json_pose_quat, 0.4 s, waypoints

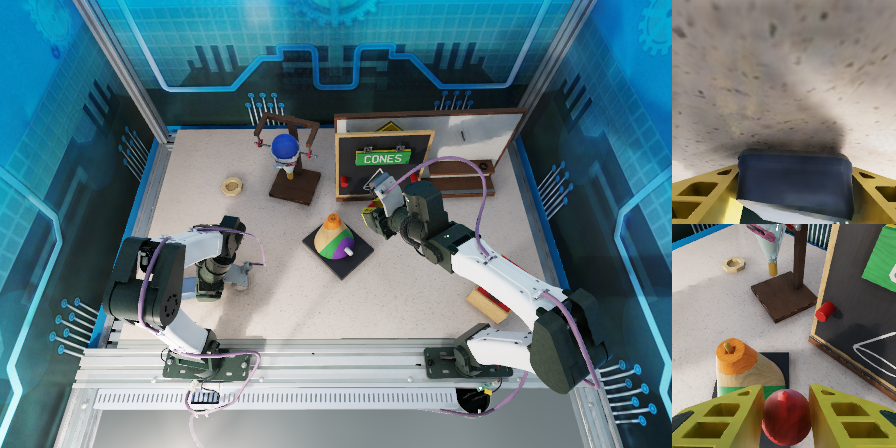R 316 -85 207, 63 59 -50, 69 -73 1, 24. L 200 350 17, -7 49 -87, -99 -16 -2, 51. Camera -158 -4 961, 50 0 -87, -1 -100 -1
{"right": {"position": [0.316, -0.085, 0.207], "rotation": [0.182, -0.803, -0.321, -0.467], "gripper": 0.024}, "left": {"position": [0.200, 0.350, 0.017], "rotation": [0.171, -0.738, 0.625, 0.190], "gripper": 0.051}}

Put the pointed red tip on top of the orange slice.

{"right": {"position": [0.315, -0.026, 0.224], "rotation": [0.225, -0.768, -0.395, -0.452], "gripper": 0.020}, "left": {"gripper": 0.045}}
